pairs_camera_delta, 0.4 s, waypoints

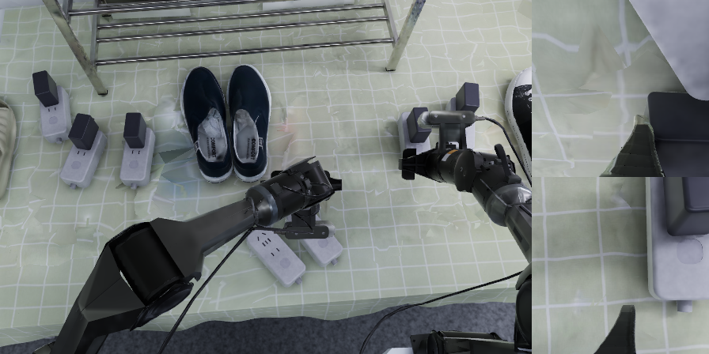R 301 -28 862, 0 -8 100, 100 1 0, 73. L 63 19 885, 1 4 100, -100 2 0, 56. Camera 854, 0 -39 -92

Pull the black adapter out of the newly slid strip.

R: position x=+0 y=+0 z=+0 grip=+1 | L: position x=+0 y=+2 z=+2 rotation rx=-0.1 ry=-0.1 rz=+0.1 grip=-3
